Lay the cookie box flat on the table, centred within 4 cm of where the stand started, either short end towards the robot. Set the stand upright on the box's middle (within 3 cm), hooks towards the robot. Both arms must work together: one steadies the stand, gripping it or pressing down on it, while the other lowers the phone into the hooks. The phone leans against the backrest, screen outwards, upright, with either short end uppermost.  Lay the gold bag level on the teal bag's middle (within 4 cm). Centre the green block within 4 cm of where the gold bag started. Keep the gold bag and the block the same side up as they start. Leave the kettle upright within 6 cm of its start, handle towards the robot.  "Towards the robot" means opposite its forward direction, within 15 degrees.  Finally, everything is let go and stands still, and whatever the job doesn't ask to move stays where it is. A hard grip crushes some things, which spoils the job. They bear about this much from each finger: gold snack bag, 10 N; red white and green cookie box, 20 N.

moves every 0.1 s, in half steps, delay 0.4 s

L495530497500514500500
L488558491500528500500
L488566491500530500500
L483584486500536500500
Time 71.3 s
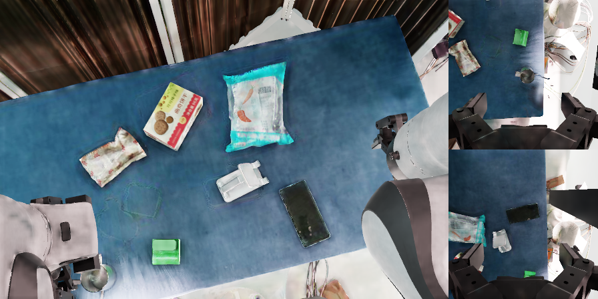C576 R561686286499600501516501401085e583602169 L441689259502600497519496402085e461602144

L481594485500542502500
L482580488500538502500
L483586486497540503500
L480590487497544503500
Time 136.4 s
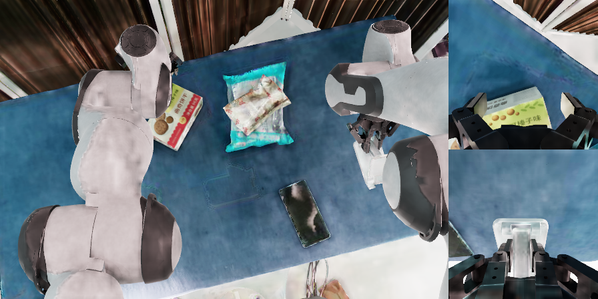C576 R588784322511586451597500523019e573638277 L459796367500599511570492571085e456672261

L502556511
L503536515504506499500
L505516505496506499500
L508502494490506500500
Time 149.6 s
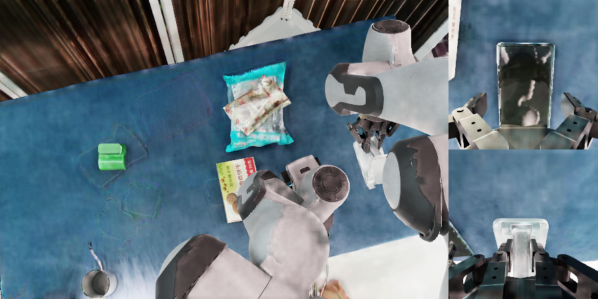C576 R588784322511586451597500523019e573638277 L548804289501600500592499538085e504650239

hold
L502512500500502502500
L505522503
L507532504
L509538506
L510540509
L512542511
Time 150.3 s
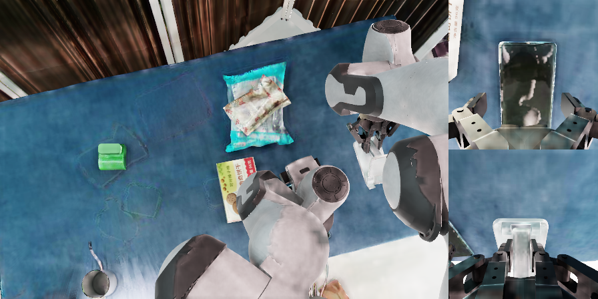C576 R588784322511586451597500523019e573638277 L548804289500600499592500538085e504650239

L514542512
L515542514
L515540514
L515538514
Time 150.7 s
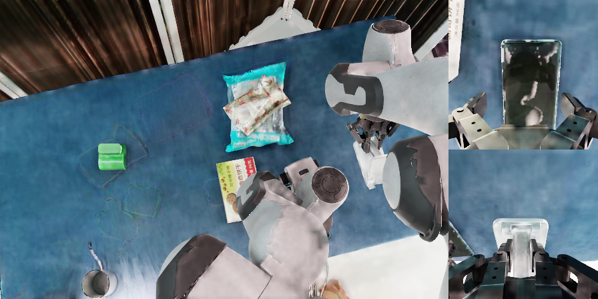C576 R588784322511586451597500523019e573638277 L547805288499600499593501538085e504651239

L515536514
L513530513
L513526513
L514522512
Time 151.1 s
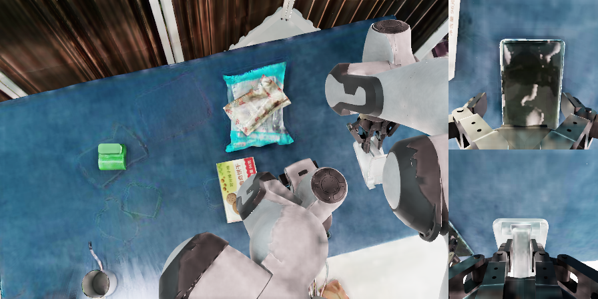C576 R588784322511586451597500523019e573638277 L547808288499600498593502538085e504653240

L514522512
L514522512
L514520512
L510516509
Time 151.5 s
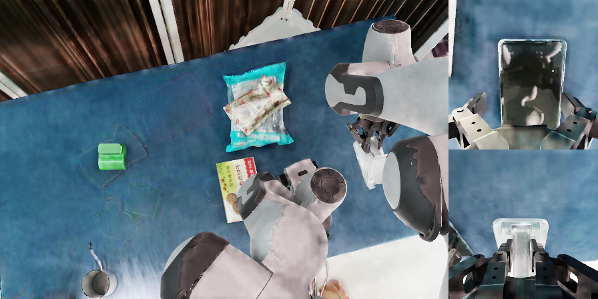C576 R588784322511586451597500523019e573638277 L547810288499600498593502538085e505655240

L505510505
L501504502
L498498501
L498494501
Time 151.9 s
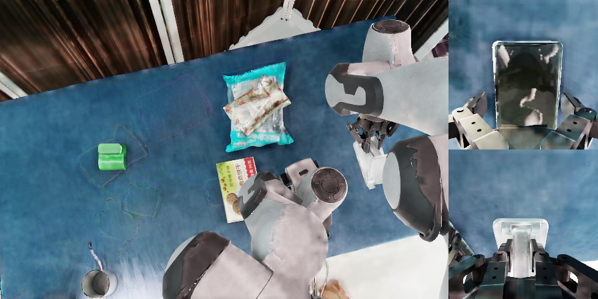C576 R588784322511586451597500523019e573638277 L548811289500600499593501538085e505657240

L498492501
L498492500
L499494498
L497494497
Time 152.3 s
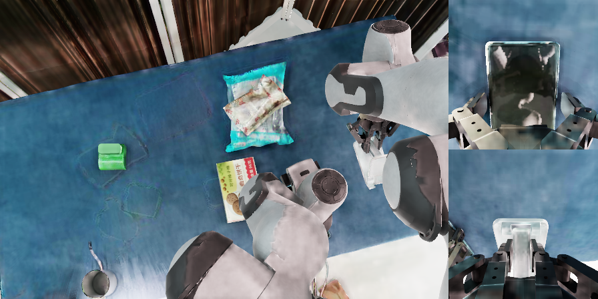C576 R588784322511586451597500523019e573638277 L549813290500600500593500537085e506659241

L497494497
L497494497
L499494498
L497492495
L497492495
L495494495500502500460
L496496493500502502460
L496498493498502501460
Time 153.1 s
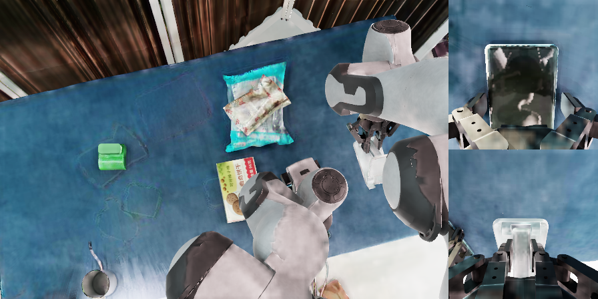C576 R588784322511586451597500523019e573638277 L549813290500600500593500537085e506659240

L494494492498502501460
L494496490498502501460
L496494493498502501460
L497494495
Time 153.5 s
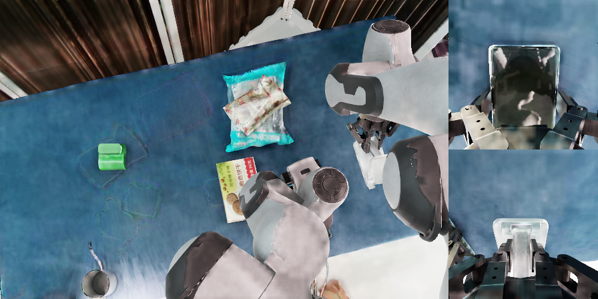C576 R588784322511586451597500523019e573638277 L549812291500600500593500537073e506658240

L497494495
L497494495
L497494495
L497494495
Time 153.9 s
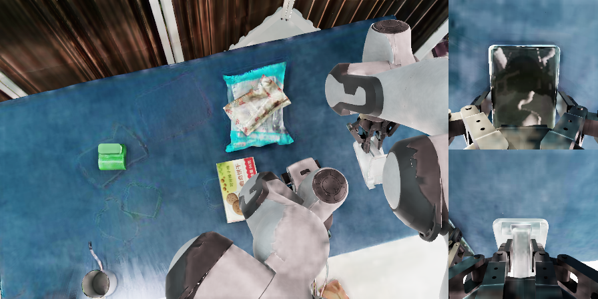C576 R588784322511586451597500523019e573638277 L549812290500600500593500537073e506658240

L497494495
L497478497
L499466498
L493440496
L487418495
L483414494
L470410489
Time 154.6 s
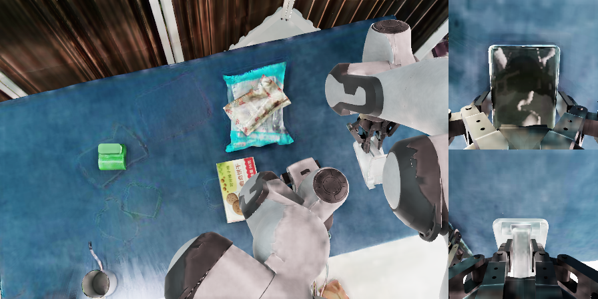C576 R588784322511586451597500523019e573638277 L549811290499600500593501537073e505656240

L458410486
L456422485
R470500495 L441434480
R441500490 L429446477
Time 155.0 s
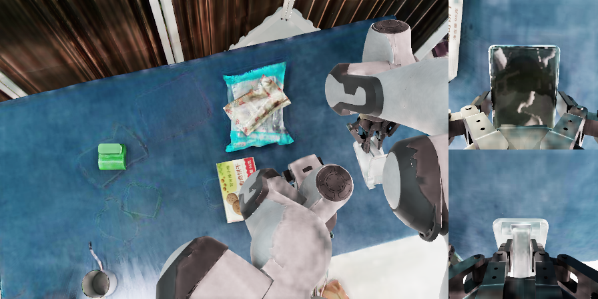C576 R588784322511586451597500523019e573638277 L548800289499600500593501537073e504647238

R415500484 L422454475
R400500480 L414462473
R397498475 L413468475
R400496472 L413472475503502495490
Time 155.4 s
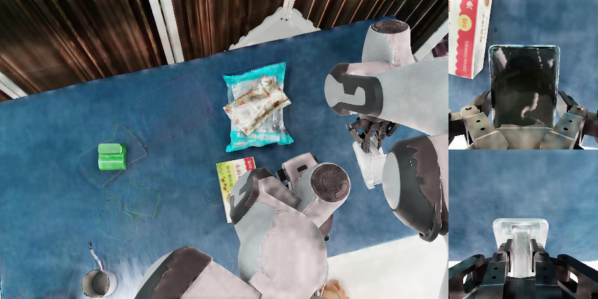C576 R587784322511586451597500523019e572638277 L542789287499600499593501538073e499636235

R404496471 L413474475503502495490
R406494471 L413474475503502495490
R408492472 L417472476
R406492471 L419470478
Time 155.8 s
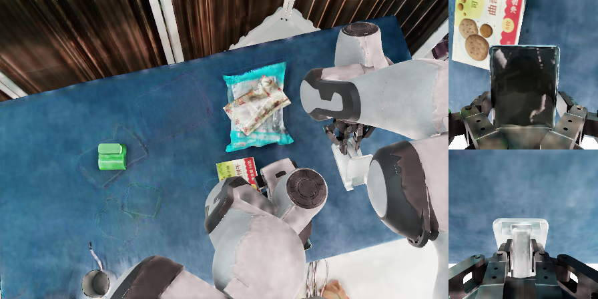C576 R573785321513586451597499524019e568638276 L529783282498600498593503538073e493627233

R406490471 L419470478503502497490
R406490471 L420470481505502497490
R406490473 L447476491505504497490
R405490475500504502490 L471482501505504495490
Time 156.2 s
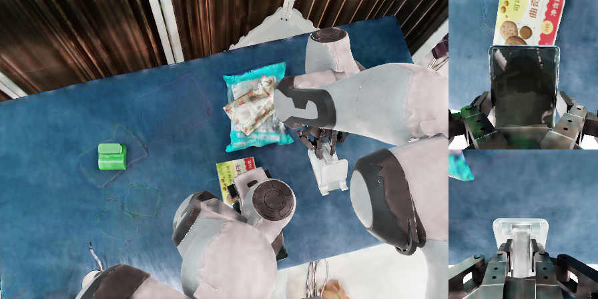C576 R559785319513586451597499524019e562638275 L516781277498600498592502538073e487621231

R407490477 L494490509505504495490
R406492479 L504494515505502495490
R403494483 L508498516503502497490
R403496483 L508498516
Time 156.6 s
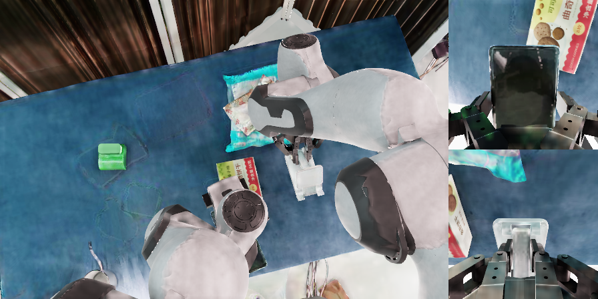C576 R544786315513586451597499524019e557638274 L504777272498600498592503538073e481617229

R403500485 L506500516
R403502485 L504500515
R411504487 L503500513
R432504492 L502502509
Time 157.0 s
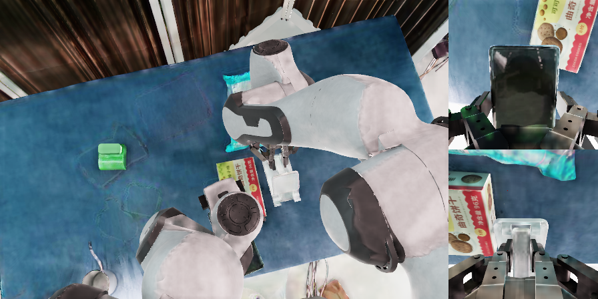C576 R532785312513586451597499523019e553638273 L503776272498600498593502538073e480616229

R448514494 L501504502
R462522497 L502506499
R467528498499504504490 L501506496
R471528499499504504490 L501506496
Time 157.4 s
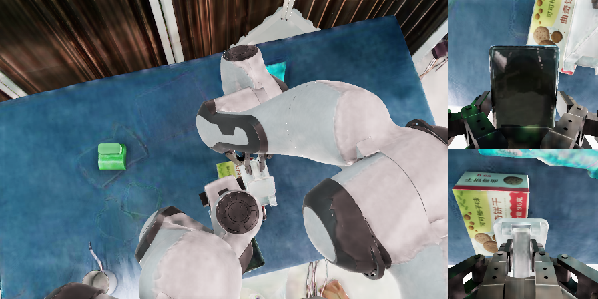C576 R516785309513586451597499523019e548640272 L504776274500600500593500537073e479616229

R475522500 L499506498
R479520501 L499506498
R483518502 L499506498
R485518503 L500504500
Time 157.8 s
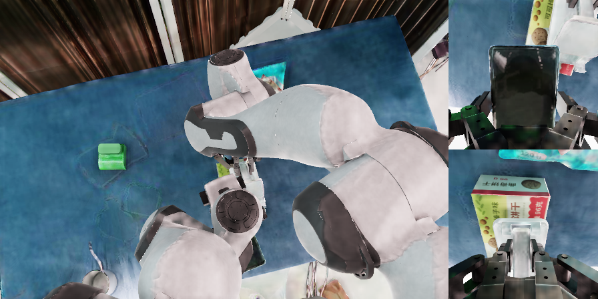C576 R511787308513586451597499523019e545643272 L504776274500600500593500537073e479616229

R487520503
R487522503
R486516505
R486512505
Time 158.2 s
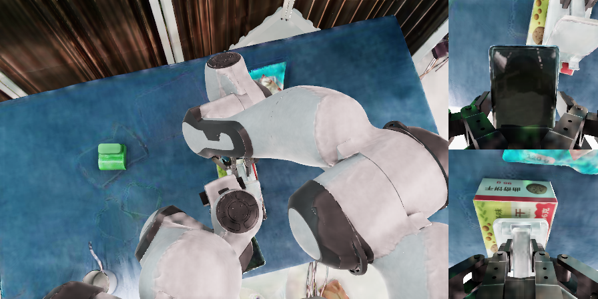C576 R510791308513586450597499523019e544646273 L504776274500600499593500537073e479616229

R486506505
R486506505
R486506505
R486506505
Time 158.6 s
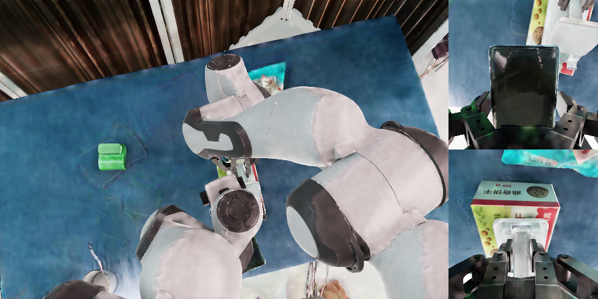C576 R510793308513585449597499523019e544648274 L504776274500600499593500537073e479616230

R488506505
R491506504
R493504502
R496504501
R498504500
hold
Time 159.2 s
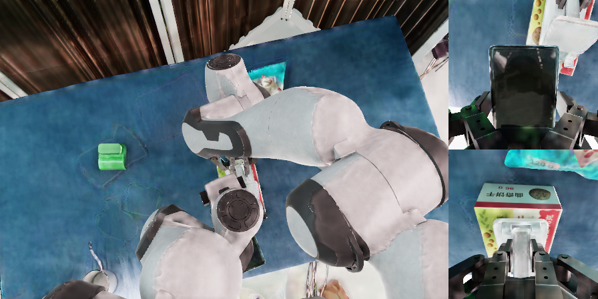C576 R509793308512586450597500522019e544648274 L504776274500600499593500537073e479616230

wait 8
L501500496500502500490e500500500
L501504488498508501490e500500500
L503508478495518503490e500502502
L505514464491532504490e499504506
L505518454486546507490e498506508
L501520443484560508490e495508511
